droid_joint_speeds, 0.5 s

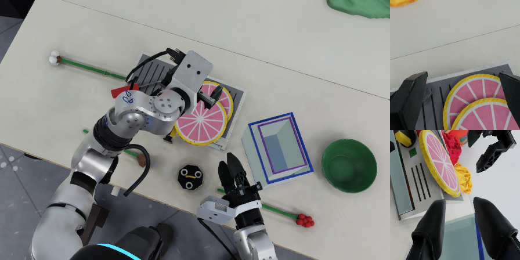R joints -24 -55 46 -36 -18 18 -7, 278 -27 123, 71 70 -11, 39 -26 88, 28. L joints -64 29 -11 1 -75 74 52, 407 84 151, 81 -12 -58, -18 -98 -5, 70. Camera 135 -28 827, 24 11 -96, 44 -90 0

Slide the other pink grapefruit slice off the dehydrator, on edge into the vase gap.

[-0.09, 0.13, 0.25, 0.20, -0.48, -0.02, -0.11, 0.66, -0.07, 0.19, -0.05, 0.08, -0.11, -0.04, -0.13, 0.14]
